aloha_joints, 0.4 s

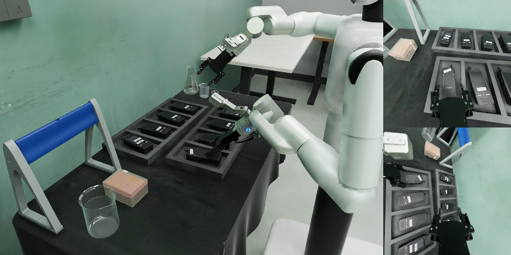R joints 85 49 -85 -107 27 40 30, 510 -42 256, 55 48 -68, 79 -6 60, 53. L joints 6 10 34 -118 -44 46 65, 400 126 64, 69 13 -71, 18 -98 1, 65. Camera 46 928 650, 41 -76 -50, -88 -47 0
[0.097, 0.168, 0.591, -2.065, -0.773, 0.805, 1.140, 0.91, 1.490, 0.847, -1.480, -1.866, 0.477, 0.701, 0.521, 0.75]

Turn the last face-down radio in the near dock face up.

[0.077, 0.188, 0.595, -1.989, -0.756, 0.746, 1.086, 0.91, 1.492, 0.844, -1.480, -1.866, 0.477, 0.700, 0.521, 0.74]
